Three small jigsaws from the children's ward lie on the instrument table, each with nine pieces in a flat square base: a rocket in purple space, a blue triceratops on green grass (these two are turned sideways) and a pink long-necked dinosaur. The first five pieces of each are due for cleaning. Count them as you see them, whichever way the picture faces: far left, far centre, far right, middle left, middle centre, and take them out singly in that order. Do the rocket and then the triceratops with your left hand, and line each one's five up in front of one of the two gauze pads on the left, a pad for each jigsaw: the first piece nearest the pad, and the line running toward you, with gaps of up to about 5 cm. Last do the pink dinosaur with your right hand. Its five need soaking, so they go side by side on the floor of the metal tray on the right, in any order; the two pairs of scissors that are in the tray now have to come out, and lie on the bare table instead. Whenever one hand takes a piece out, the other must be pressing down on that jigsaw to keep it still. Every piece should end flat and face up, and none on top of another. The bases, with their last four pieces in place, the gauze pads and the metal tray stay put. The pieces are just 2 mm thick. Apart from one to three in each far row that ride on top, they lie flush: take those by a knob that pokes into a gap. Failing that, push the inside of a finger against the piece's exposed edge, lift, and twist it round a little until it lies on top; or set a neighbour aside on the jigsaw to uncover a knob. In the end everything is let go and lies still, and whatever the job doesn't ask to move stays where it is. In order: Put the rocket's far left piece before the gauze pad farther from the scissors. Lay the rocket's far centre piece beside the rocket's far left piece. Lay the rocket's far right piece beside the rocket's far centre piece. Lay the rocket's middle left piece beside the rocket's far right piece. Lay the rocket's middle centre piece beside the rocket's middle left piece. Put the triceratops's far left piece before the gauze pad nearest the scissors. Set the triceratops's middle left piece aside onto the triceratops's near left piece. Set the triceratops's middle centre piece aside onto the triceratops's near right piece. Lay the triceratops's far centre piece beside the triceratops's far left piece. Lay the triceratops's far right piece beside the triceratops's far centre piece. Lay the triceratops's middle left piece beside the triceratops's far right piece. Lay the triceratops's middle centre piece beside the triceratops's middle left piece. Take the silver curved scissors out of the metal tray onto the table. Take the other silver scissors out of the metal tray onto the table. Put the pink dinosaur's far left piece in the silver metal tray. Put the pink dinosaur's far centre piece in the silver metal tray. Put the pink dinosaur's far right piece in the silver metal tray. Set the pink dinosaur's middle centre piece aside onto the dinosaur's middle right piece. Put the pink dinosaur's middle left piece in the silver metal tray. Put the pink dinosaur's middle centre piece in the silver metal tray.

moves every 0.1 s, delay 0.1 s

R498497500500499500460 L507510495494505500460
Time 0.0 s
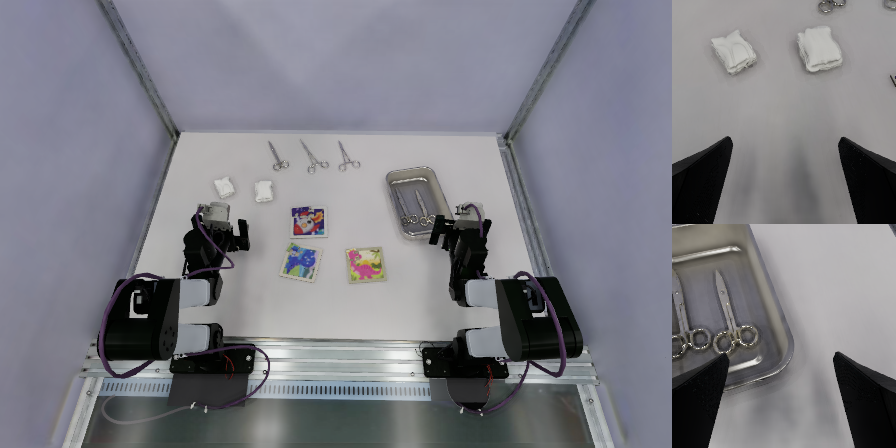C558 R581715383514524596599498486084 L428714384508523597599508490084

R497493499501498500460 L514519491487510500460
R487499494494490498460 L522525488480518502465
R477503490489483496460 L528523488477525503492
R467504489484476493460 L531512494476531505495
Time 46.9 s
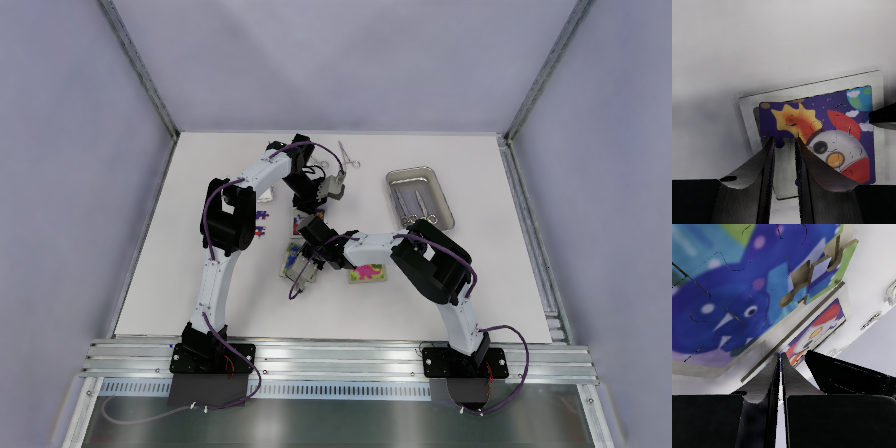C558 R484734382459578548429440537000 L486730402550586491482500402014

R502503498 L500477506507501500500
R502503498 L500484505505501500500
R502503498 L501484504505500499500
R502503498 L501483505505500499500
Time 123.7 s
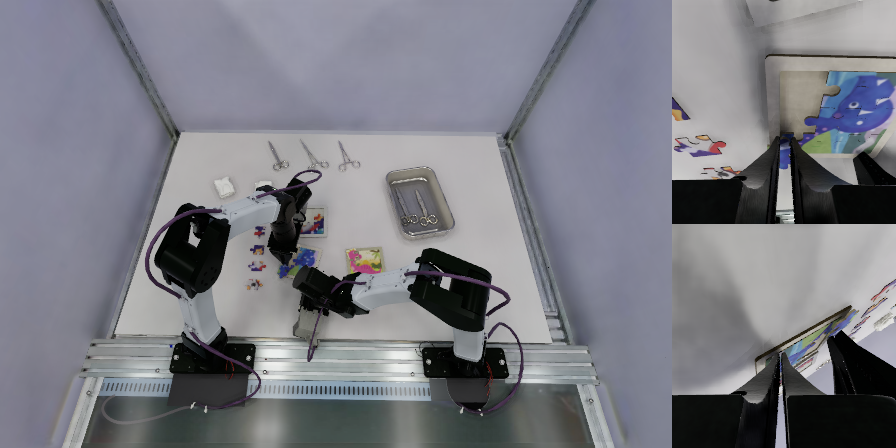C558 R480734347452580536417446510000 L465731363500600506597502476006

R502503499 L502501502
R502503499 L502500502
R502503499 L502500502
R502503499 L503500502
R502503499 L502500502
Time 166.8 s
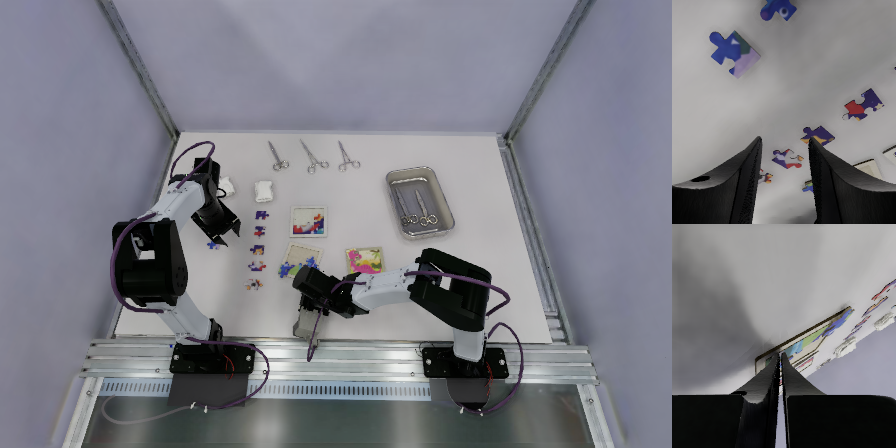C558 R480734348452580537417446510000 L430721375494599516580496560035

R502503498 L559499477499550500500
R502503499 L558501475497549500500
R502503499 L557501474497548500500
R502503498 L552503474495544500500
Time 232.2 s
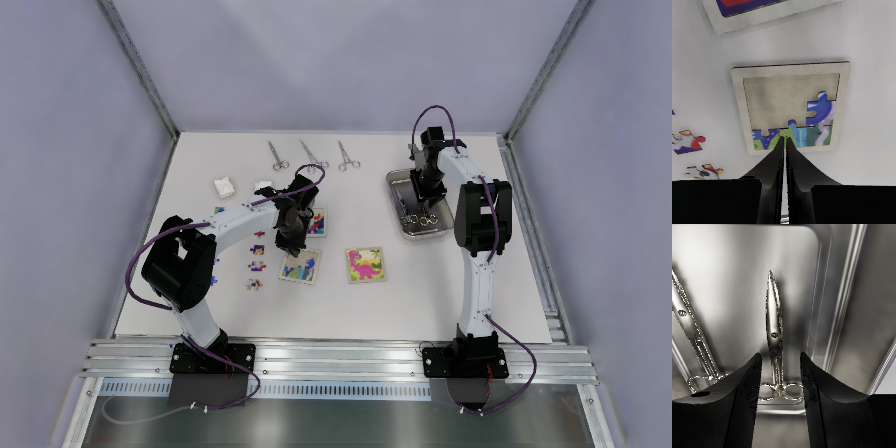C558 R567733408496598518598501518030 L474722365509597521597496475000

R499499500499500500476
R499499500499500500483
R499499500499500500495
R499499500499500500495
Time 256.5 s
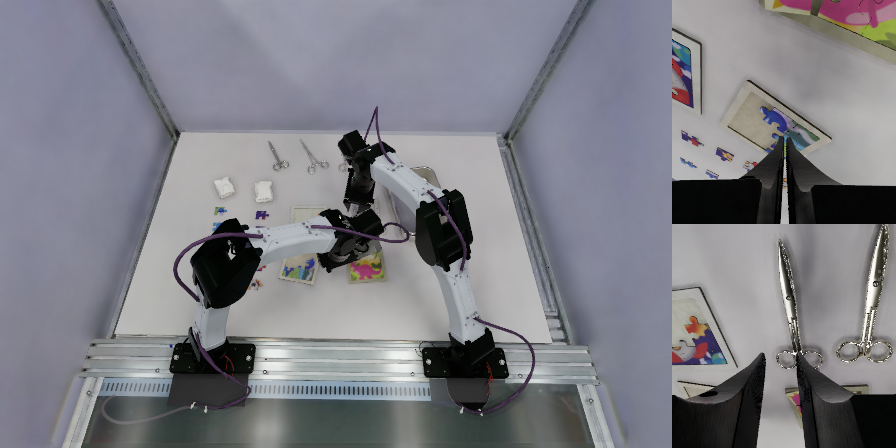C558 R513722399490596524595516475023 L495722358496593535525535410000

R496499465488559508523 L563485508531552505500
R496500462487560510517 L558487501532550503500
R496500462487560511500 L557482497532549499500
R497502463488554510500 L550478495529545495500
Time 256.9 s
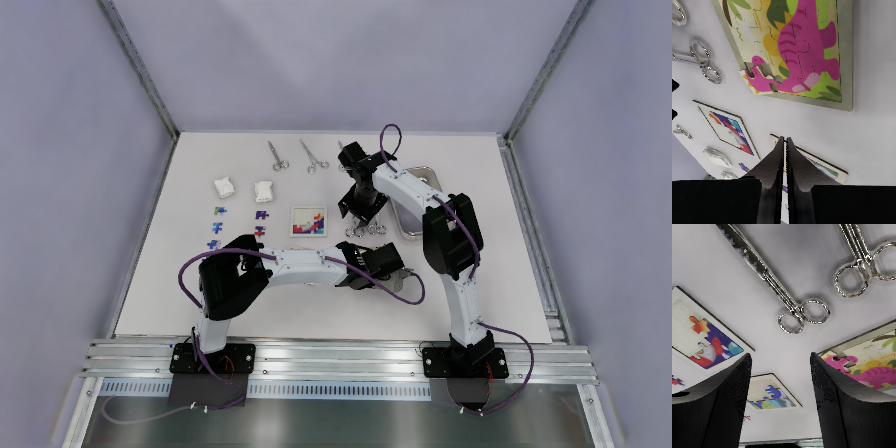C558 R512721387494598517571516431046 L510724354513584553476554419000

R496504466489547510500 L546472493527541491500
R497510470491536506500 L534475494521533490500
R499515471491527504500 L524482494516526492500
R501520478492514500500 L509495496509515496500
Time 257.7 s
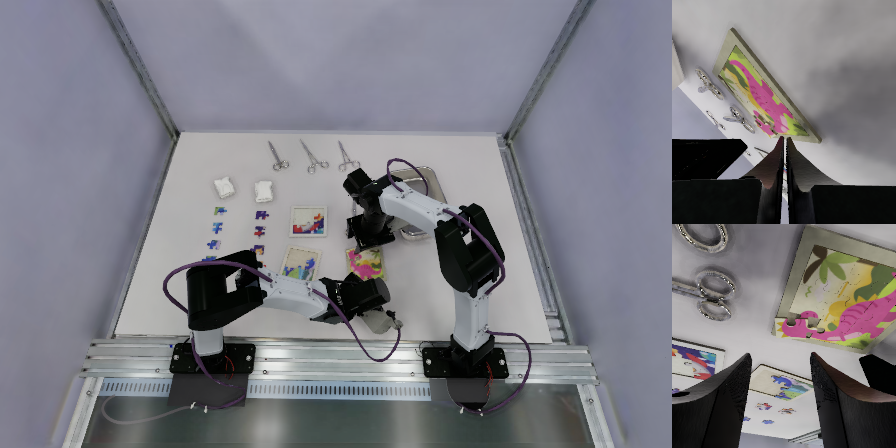C558 R514725371495600506531508405046 L515729347537574556442565452000

R501514494496501498500 L506492500502501496500
R501512494496501498500 L506492500502501496500
R501512494496501498500 L506492500502501496500
R501512495496501498500 L505492501501501496500
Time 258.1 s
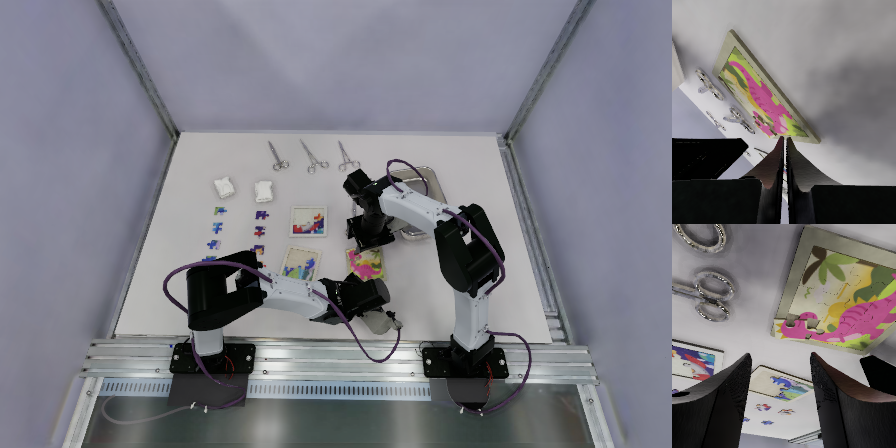C558 R514726371495600506531507405046 L515729347537574556442566452000

R501511495496501498500 L504493501501501497500
R501509497497501498500 L503493501
R501505498 L502494501
L501496501
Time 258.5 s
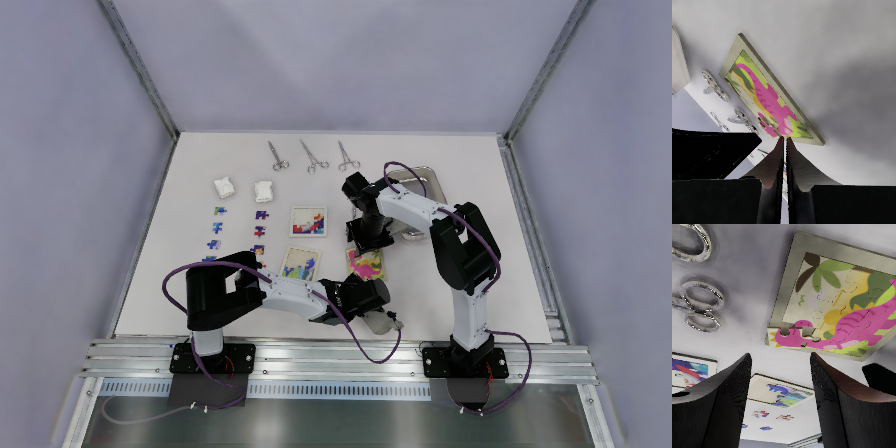C558 R514728370497600503530504405046 L516728347539573556443567453000

L500498501
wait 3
R499499499 L499504498500499501500
R499498498500498500500 L499508497500499502500
R499501497 L498513497499499504500
R499504495499498499500 L496518498499499505500
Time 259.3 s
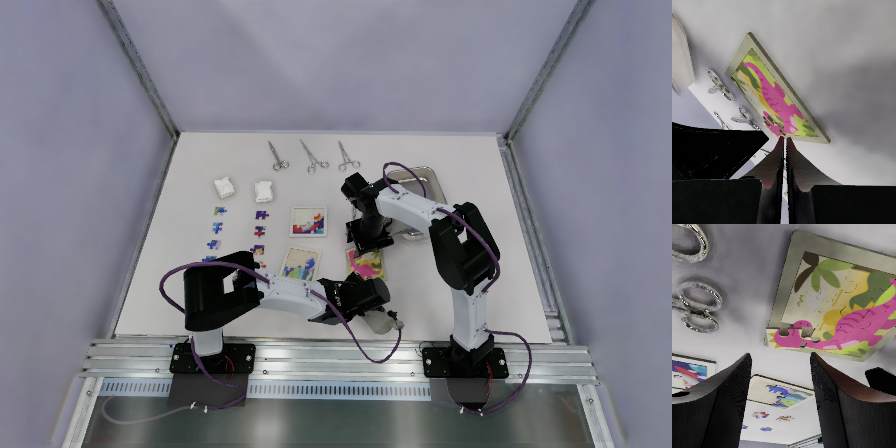C558 R514729370497600503530504405046 L517727347540572556443568454000

R501508495498498499500 L495521498499499506500
R501511496497498498500 L494525498498499507500
R502513496497499498500 L494524498498499507500
R502515497496499497500 L494521498499499506500
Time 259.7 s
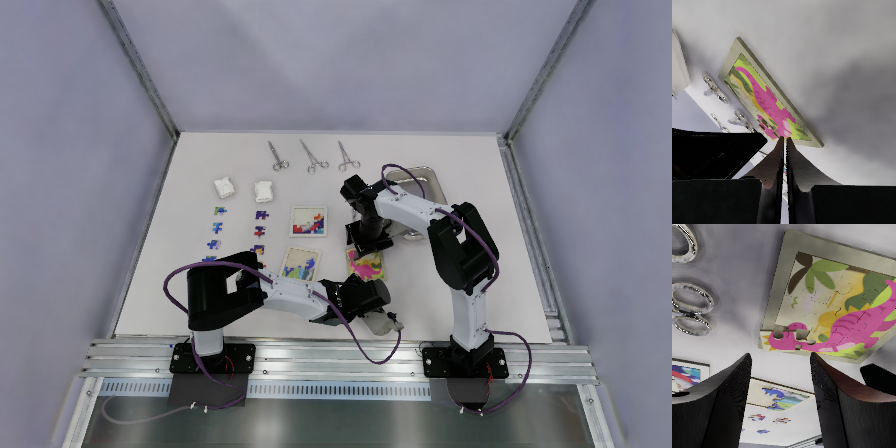C558 R514730369498600502531502405046 L516729347539573556442567453000

R502511497497499498500 L495517498499499505500
R501508498 L496515499499499505500
R500503499 L496515499499499504500
R500502500 L496515499499499504500
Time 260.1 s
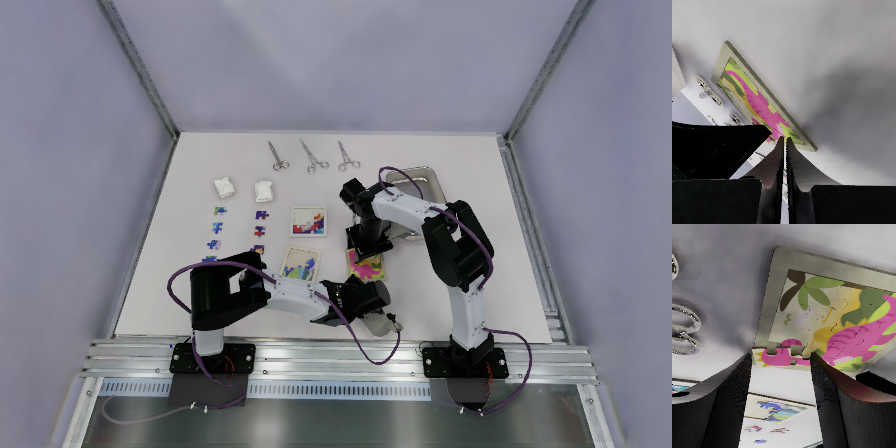C558 R515734368500600499531499405046 L516731346538574556441566453000

R500502499 L496513499499499504500
R500502499 L496513499499499504500
R500502500 L497512499499499503500
R500502500 L498507499
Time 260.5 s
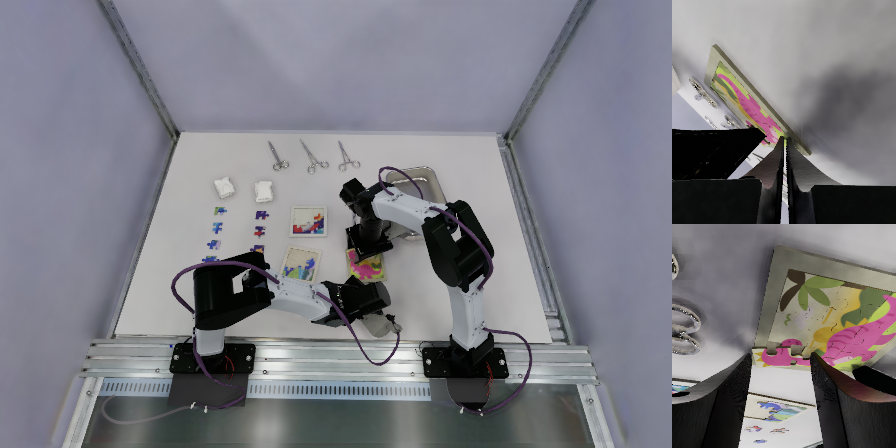C558 R515734368500600499531499405046 L516732347536574556440565453000

R500502500 L498507498
R500502500 L497506498
L497506498
L497506498
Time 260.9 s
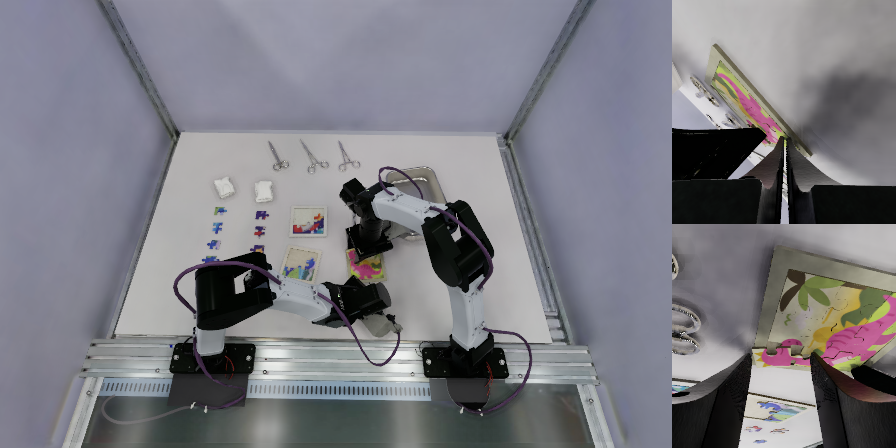C558 R515734368500600499531499405046 L516733347536574557440565454000

L498506498
R500502500499499500481 L498506498
R500502500499499500481 L498506497
R501502499499499499486 L498506497498500502500
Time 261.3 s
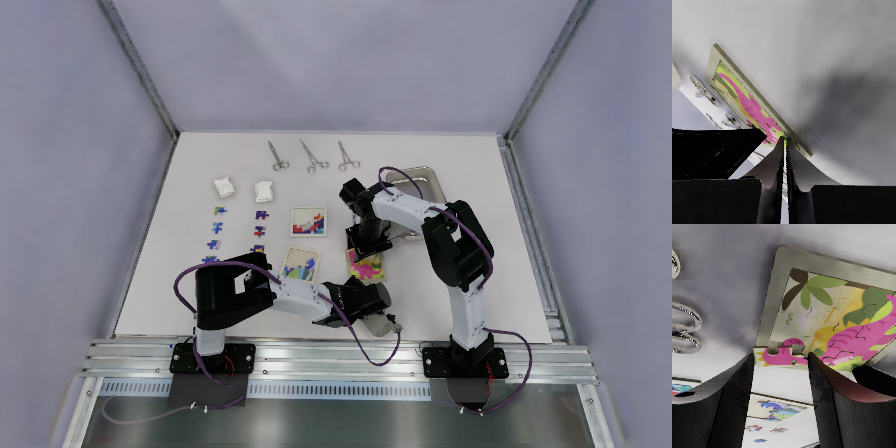C558 R514734368499600499531499405039 L516733347536574558440565454000

R502502499499500499492 L498506497498501502500
R502501499499500499492 L497506498498500502500
R502501498499500499492 L497506497498501502500
R501493500501501500490 L498506497498501502500
R500484502503502502490 L497506497498501502500
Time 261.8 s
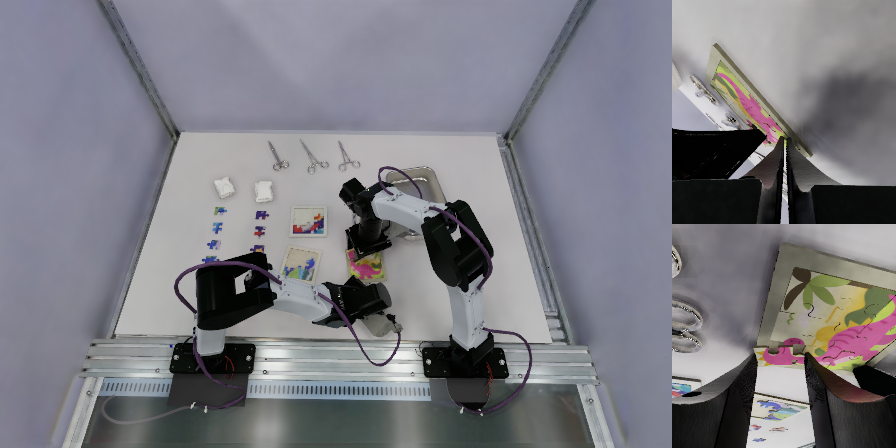C558 R514734368499600499532499405036 L516733347536573558440566454000

R499477503505502503490 L497506497498501502500
R498470505507502505490 L497506497498501502500
R498470505507501505490 L497506498498501502500
R498471504507501504490 L497506497498501502500
R499475503506501504490 L497506497498501502500
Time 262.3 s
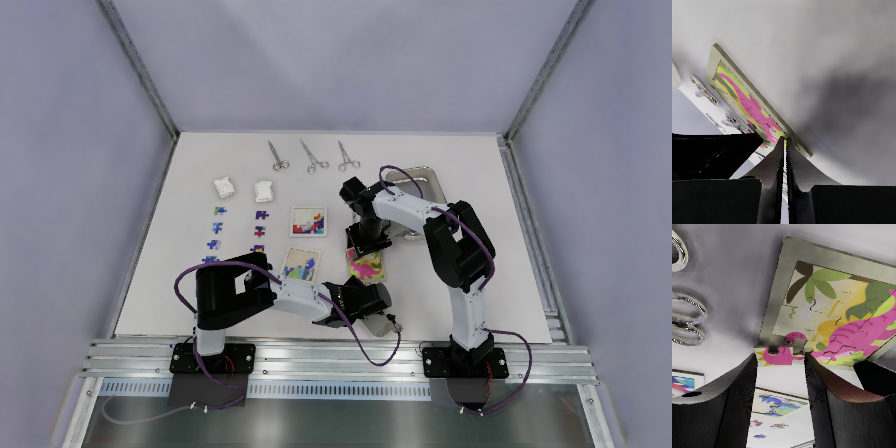C558 R514732369498600501532501405036 L516733347536573558440566454000

R499480502504502503490 L498506497498501502500
R500481502504502503490 L497506497498501502500
R500481502504502503490 L497506497498501502500
R500483502504501502490 L497506498498501502500
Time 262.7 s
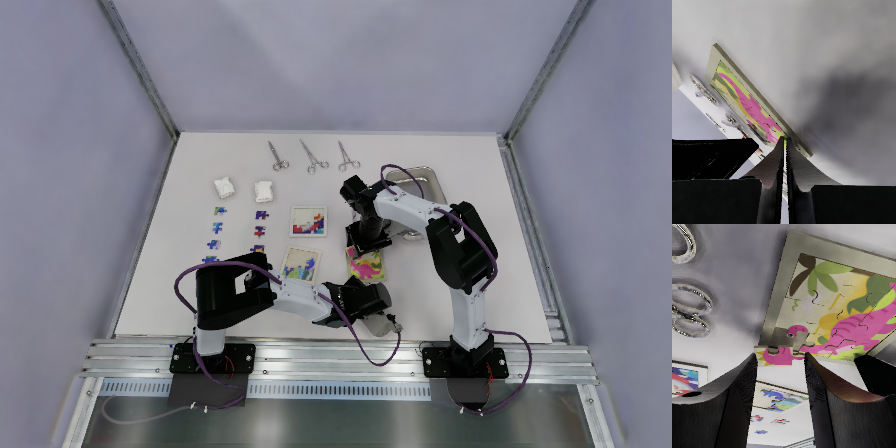C558 R514730369497600502532503405036 L516733347536573558440566454000

R500487502503501501490 L497506498498501502500
R501496500 L497506497498501502500
R502501499 L498506497498501502500
R502503499 L498506497498501502500
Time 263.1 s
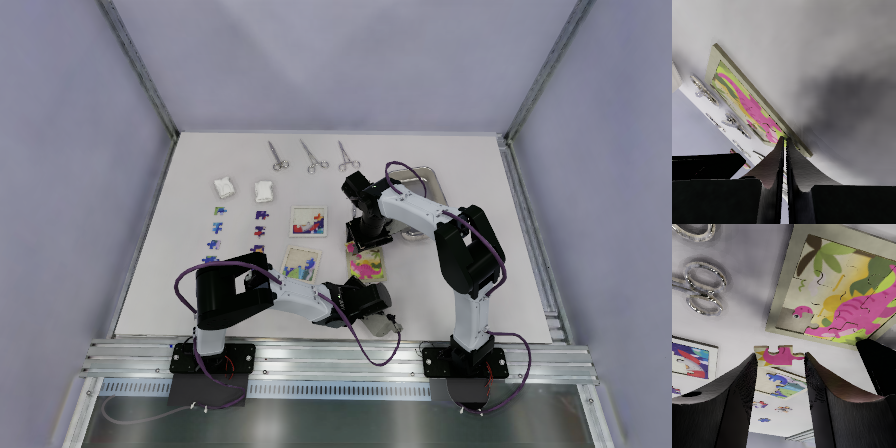C558 R513725370494600506531507405036 L516733347536573558440566454000

R501503499 L497506497498501502500
R501503500 L497506497498501502500
R501502500 L497506497498501502500
R501502500 L497506497498501502500
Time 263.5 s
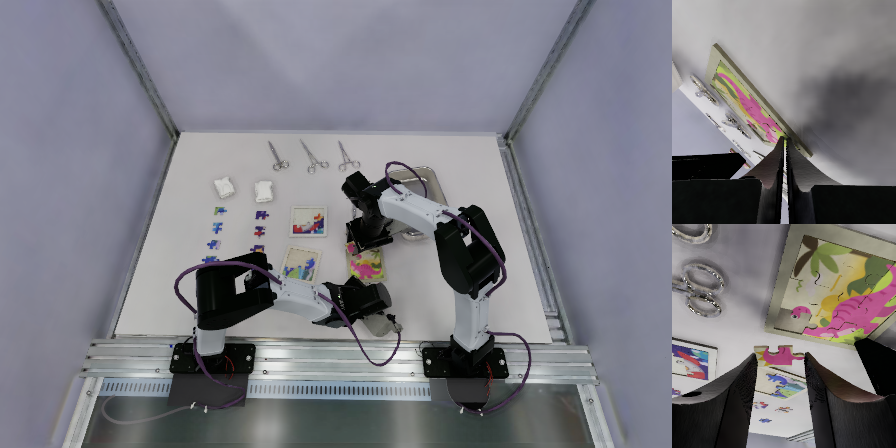C558 R513725369494600505531507405036 L516733347536573558441566454000

R500502500 L497506497498501502500
R500502501 L497506497498501502500
R500502500 L497506497498501502500
L497506497498501502500
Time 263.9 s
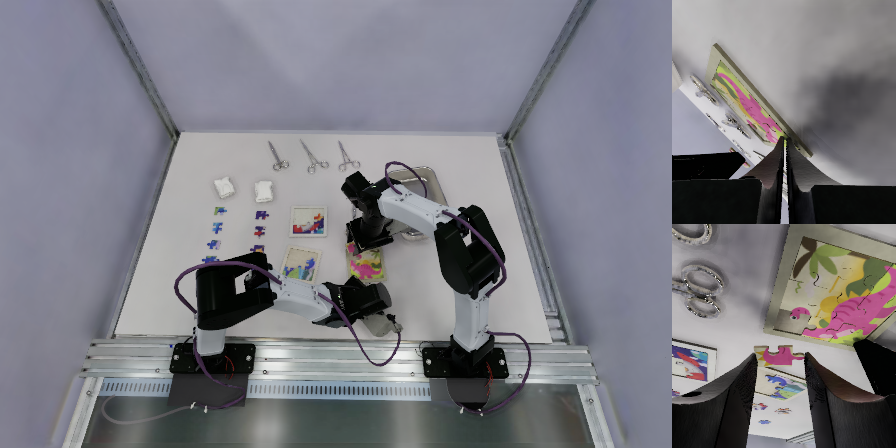C558 R514726369495600506531507405036 L516733347536573558441566454000

L497506497498501502500
L497506497498501502500
L497506497498501502500
L497506497498501502500
L497506497498501502500
L497506497498501502500
R500495501501498501490 L497506497498501502500
R501488502503496502490 L497506497498501502500
R508479507505486500490 L497506497498501502500
R515471511507477499490 L497506497498501502500
R525465522510468497490 L497506497498501502500
R532461534513463495490 L497506497498501502500
R541463546514459492490 L497506497498501502500
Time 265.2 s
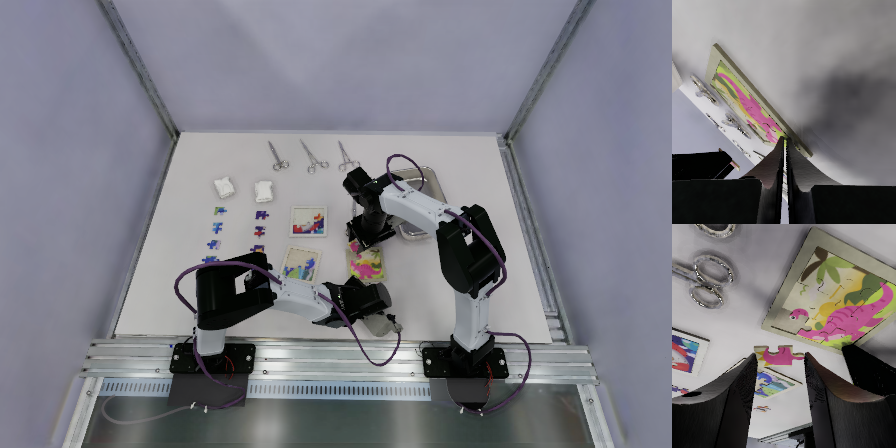C558 R517721373496600509552509415036 L516733347536573558441566454000

R545467553515457490490 L497506497498501502500
R545476557514456487490 L497506497498501502500
R546487558513457485490 L497506497498501502500
R545493557512457485490 L497506497498501502500
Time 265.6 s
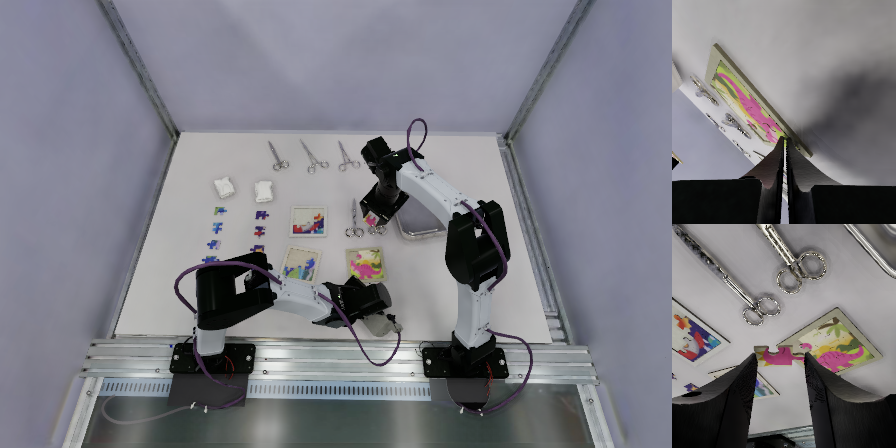C558 R527713387498598520577515437036 L516733347536573558441566454000

R544493559513457486490 L497506497498501502500
R543491562515457487490 L497506497498501502500
R542490565516457487490 L497506498498501502500
R540491566517457489490 L497506497498501502500
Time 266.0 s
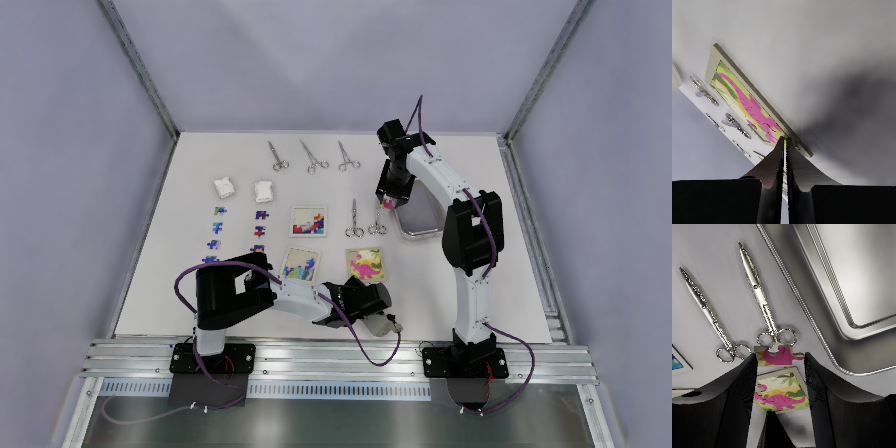C558 R539713401501596527595507471036 L516733347536573558441566454000

R538492566517457491490 L497506497498501502500
R538496563516461493490 L498506497498501502500
R537499560514465495490 L497506497498501502500
R529510548509477498490 L497506497498501502500
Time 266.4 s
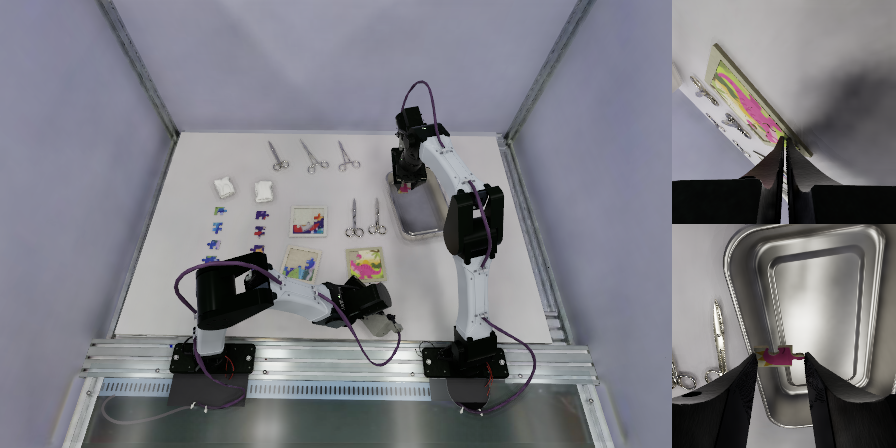C558 R553716417498593536600498509036 L516733347536573558441566454000

R522520537505487501490 L497506497498501502500
R511525523501495502490 L497506497498501502500
R504526515500500503490 L497506497498501502500
R500517513501501503490 L497506497498501502500
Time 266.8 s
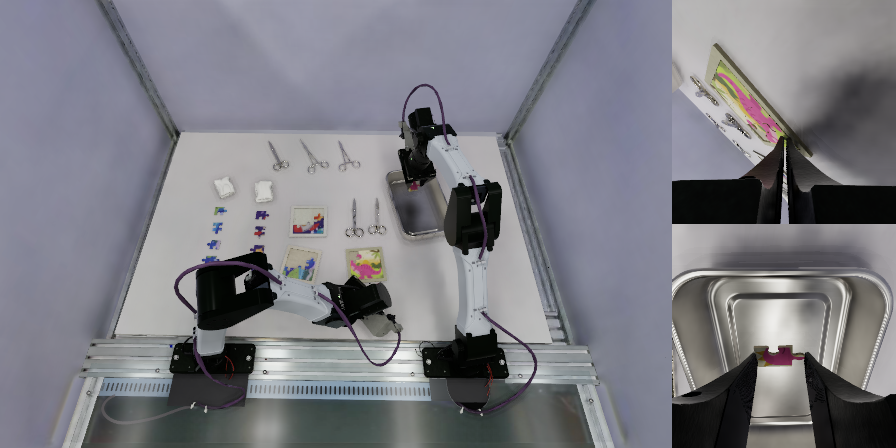C558 R559725422498595532598497518036 L516733347536573558441566454000

R499510513503501503490 L497506497498501502500
R499505514504500503490 L497506497498501502500
R499503515504500503490 L497506497498501502500
R499502515505500503490 L497506497498501502500
